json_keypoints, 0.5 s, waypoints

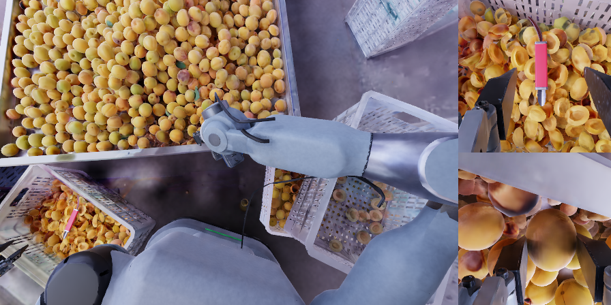R 370 171 445, 15 35 -92, -76 64 12, 36. L -152 638 402, 54 0 -84, 1 -100 0, 50. Camera 209 29 1146, 17 5 -98, 29 -96 0
{"right": {"points": [352.0, 129.0, 555.6, 391.2, 153.5, 441.5, 349.2, 189.3, 448.3]}, "left": {"points": [-217.0, 638.2, 503.2, -151.6, 603.0, 402.5, -152.0, 673.2, 402.3]}}

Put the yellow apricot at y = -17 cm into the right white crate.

{"right": {"points": [355.8, 113.4, 638.9, 393.9, 140.0, 525.4, 355.7, 172.5, 531.4]}, "left": {"points": [-217.0, 638.2, 503.1, -151.7, 603.0, 402.5, -152.1, 673.3, 402.2]}}
